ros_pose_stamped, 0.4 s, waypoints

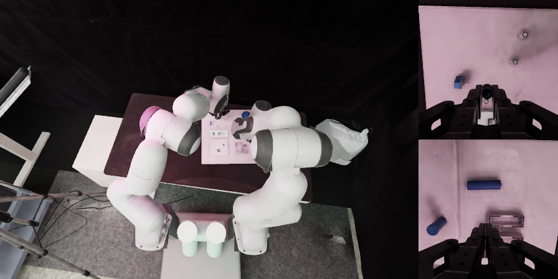R 444 -248 91, 2 3 -100, -100 -7 -2, 1. L 591 -70 86, 3 0 -100, 8 -100 0, 11. Camera -163 -20 1209, 47 0 -88, 3 -100 2
right_pose: {position: {x: 0.4442, y: -0.2480, z: 0.0907}, orientation: {x: -0.730, y: 0.683, z: 0.002, w: 0.016}}
right_gripper: {position: 0.0013}
left_pose: {position: {x: 0.5910, y: -0.0699, z: 0.0858}, orientation: {x: -0.999, y: -0.039, z: -0.017, w: 0.000}}
left_gripper: {position: 0.0115}

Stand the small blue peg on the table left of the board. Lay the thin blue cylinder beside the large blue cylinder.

right_pose: {position: {x: 0.4446, y: -0.2510, z: 0.0905}, orientation: {x: -0.711, y: 0.703, z: 0.001, w: 0.015}}
right_gripper: {position: 0.0361}
left_pose: {position: {x: 0.5903, y: -0.0645, z: 0.0865}, orientation: {x: -0.999, y: -0.041, z: -0.014, w: -0.001}}
left_gripper: {position: 0.0000}
